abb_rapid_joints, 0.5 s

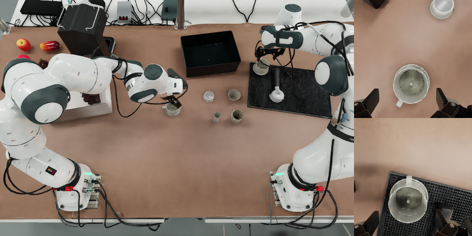R joints 1 27 4 -105 -1 133 0, 638 -472 105, -1 0 -100, 9 -100 0, 89. L joints -28 18 -23 -129 22 158 -21, 380 58 110, 17 -18 -97, -73 -68 -1, 90. Camera -191 18 1187, 40 1 -92, 0 -100 -1
T_ROB_R: MoveAbsJ [1.1,27.4,3.7,-105.3,-1.4,132.8,0.5], vmax, fine, tool0;
T_ROB_R: g_MoveTo 89.1;
T_ROB_L: MoveAbsJ [-27.8,17.9,-22.6,-128.6,21.8,157.9,-20.6], vmax, fine, tool0;
T_ROB_L: g_MoveTo 89.5;

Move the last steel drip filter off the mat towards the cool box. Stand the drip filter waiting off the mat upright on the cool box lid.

T_ROB_R: MoveAbsJ [1.3,30.6,3.5,-104.9,-1.7,135.6,0.8], vmax, fine, tool0;
T_ROB_R: g_MoveTo 89.6;
T_ROB_L: MoveAbsJ [-30.0,22.2,-19.8,-127.7,26.1,161.0,-24.1], vmax, fine, tool0;
T_ROB_L: g_MoveTo 89.6;
